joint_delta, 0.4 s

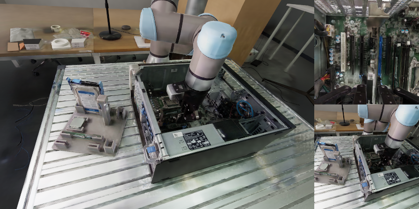R joints 67 -81 118 -123 -90 -111, 474 -51 86, -7 3 -100, -100 1 7, 16. Camera 754 -291 493, -64 28 -72, 29 95 11

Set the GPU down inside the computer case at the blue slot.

R500506503492500500484
